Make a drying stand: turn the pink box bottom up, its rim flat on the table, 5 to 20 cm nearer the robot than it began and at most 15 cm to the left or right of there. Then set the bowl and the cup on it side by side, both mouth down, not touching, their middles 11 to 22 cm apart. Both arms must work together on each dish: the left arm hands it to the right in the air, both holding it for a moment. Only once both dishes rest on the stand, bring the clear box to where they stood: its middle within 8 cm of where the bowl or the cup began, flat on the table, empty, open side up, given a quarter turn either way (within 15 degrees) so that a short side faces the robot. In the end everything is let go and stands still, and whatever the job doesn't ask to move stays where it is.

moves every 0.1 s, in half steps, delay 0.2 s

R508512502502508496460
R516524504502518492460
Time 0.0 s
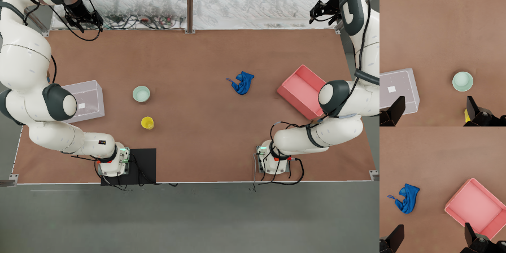C574 R660680430500600503600500490089e644639316 L385688426503600498600497503089e380639310

R530544508504532486460
R538556508506542482471
R540564506508548478487
R540564502508550478494
R538562498508550478500
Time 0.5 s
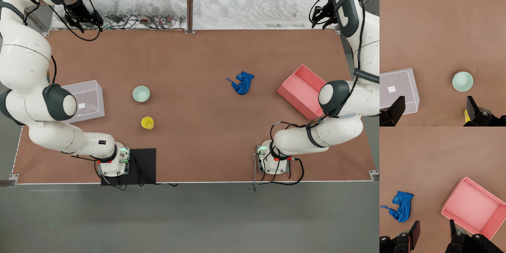C574 R665686432507600503597494475045e644639316 L385688426503600498600497503089e380639310

R538558496510550478500
R538556496510550476500
R538556496510550476500
R538556498510548476500
R540558500510548478500
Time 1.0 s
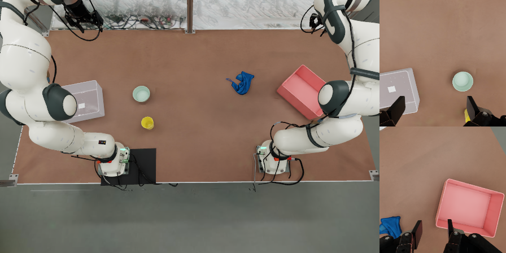C574 R673700434522598501582483445042e643639316 L385688426503600498600497503089e380639310

R542560506510548478500
R542562510510550478500
R544564514510550476500
R546564516508550476500
R546564518508550476500
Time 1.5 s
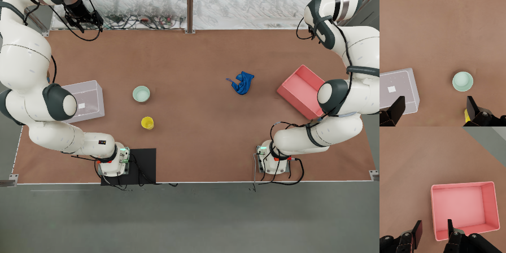C574 R681711434534594496558476422042e643640318 L385688426503600498600497503089e380639310

R546564520508550476500
R548562522510550476500
R550558524510550476500
R552556526510550476500
R552554526510550476500
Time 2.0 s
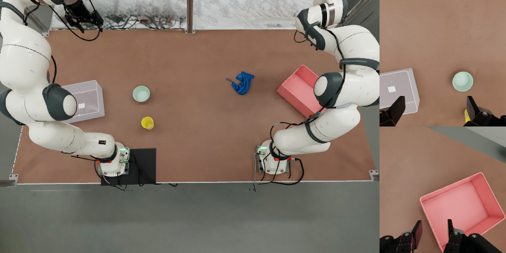C574 R688725434544589486526473407042e644643327 L385688426503600498600497503089e380639310

R552554526508550474500
R550554524506550474500
R548552522506550474500
R546552522504552474500
R546552522504552472500
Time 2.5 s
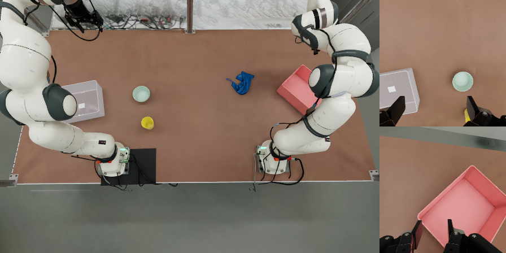C574 R697738436549584476492476403042e645650338 L385688426503600498600497503089e380639310

R544554522504552472500
R540558522504552472500
R534560520504552474500
R526562518506552474500
R518562518506550476500
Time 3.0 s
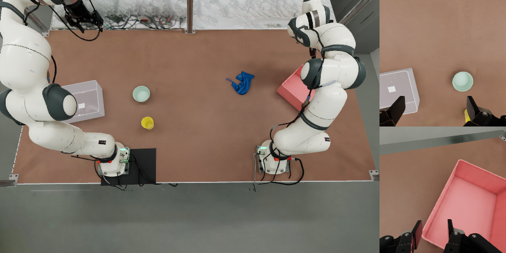C574 R705751438551577462459483411042e646661352 L385688426503600498600497503089e380639310

R510544516504538482500
R506538516504532486500
R502530514504530488500
R500526510504528488500
R500524510504526490500
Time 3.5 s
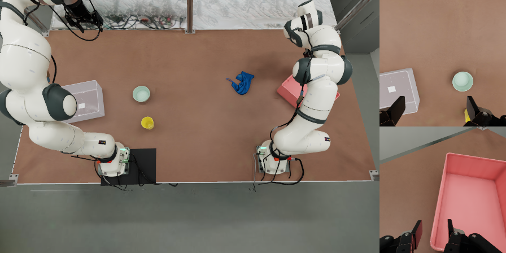C574 R708763439549572451436491423042e647674363 L385688426503600498600497503089e380639310

R500522510504518492500
R498518508502512494500
R498516506502508496500
R496512504502506498500
R496512504
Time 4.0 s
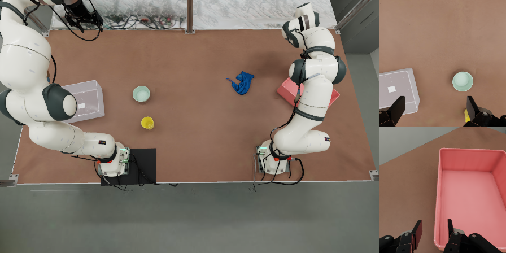C574 R709769439547570447429495430042e647681367 L385688426503600498600497503089e380639310

R498510506
R498508506
R498504508
R498502508
R498500510
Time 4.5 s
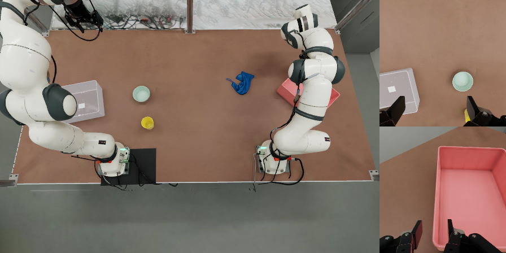C574 R709771439547570446428495431042e647682367 L385688426503600498600497503089e380639310

R498500510
R500500508
R500500506
hold
hold
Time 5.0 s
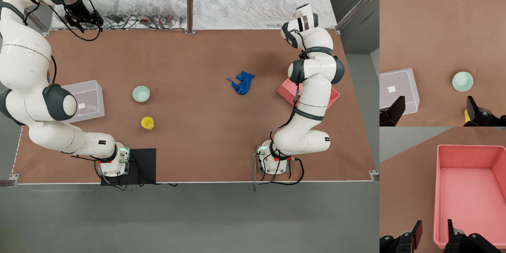C574 R708771440546571446427496432042e647683367 L385688426503600498600497503089e380639310

hold
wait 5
R508514492
R514528484
R524546476
R530560468
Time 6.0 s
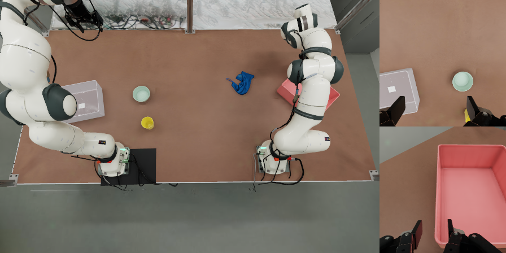C574 R709771440547570447427497432042e647683368 L385688426503600498600497503089e380639310

R530564466
R526562466
R520552470
R514542474
R510528480
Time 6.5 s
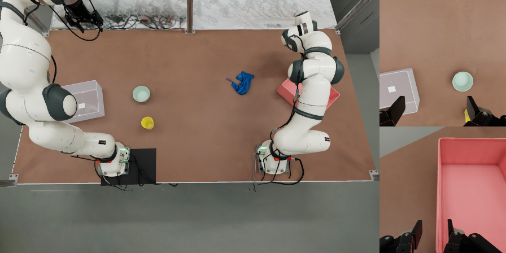C574 R714781436547570446427497432042e648684368 L385688426503600498600497503089e380639310

R506520484
R504512490
R502506492
R500504492500498500460
R500504492500498500460
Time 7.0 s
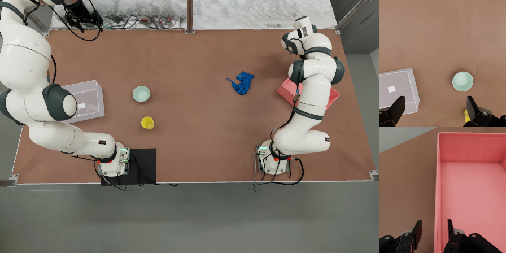C574 R715786434546570446426496432042e649684368 L385688426503600498600497503089e380639310

R500504492500498500460
R500502494500498500476
R500500496500498500492
R500500496500498500494
R500500496500498500494
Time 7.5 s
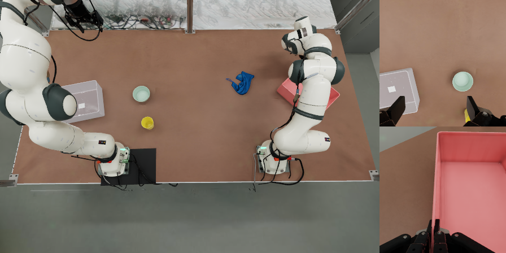C574 R715786433546570446427496432006e649684368 L385688426503600498600497503089e380639310

R502500496500498500494
R502500496
R500500496
R500500496
hold
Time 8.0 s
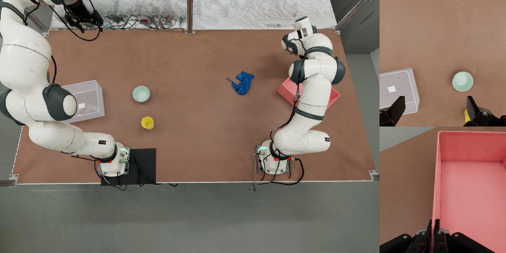C574 R715786433547571447427497432006e649683368 L385688426503600498600497503089e380639310

R498476500502500502494
R496452502506500506494
R492424506512500512494
R486400510518500518494
R480390512522500522494
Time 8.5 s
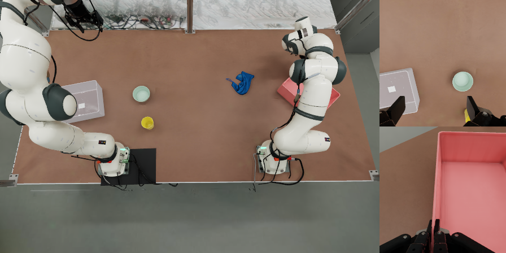C574 R716785433547571447427497431006e649681366 L385688426503600498600497503089e380639310

R468388512524500528494
R458392512526498532494
R456402512524496532494
R448408514526496534494
R442410518526494536494
